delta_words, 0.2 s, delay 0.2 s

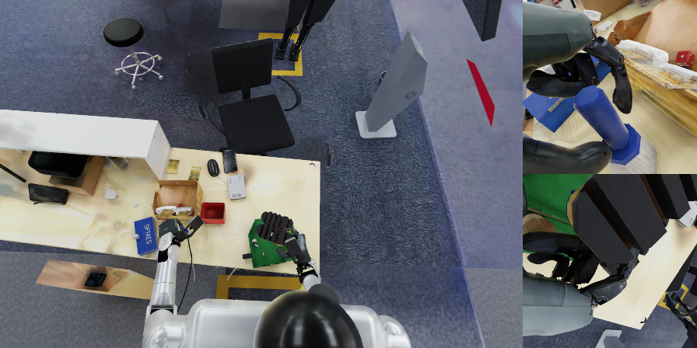R 108 1168 291, -87 35 34, 32 -12 94, 55, tips 23 87 132, 2 164 142, -23 94 76, -48 99 82, -69 120 74. L -333 1289 362, 22 97 12, 50 0 -87, 34, tips 20 -64 80, 10 -141 140, -18 -101 65, -33 -120 76, -54 -128 64. Camera 1357, 2 89 45, 100 -2 0

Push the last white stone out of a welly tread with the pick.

R right 0 close 50t500500500i500499500m500500500r500500500 L left 1 down 1 tipaway 0 close 34t500499500i499509496m500500500
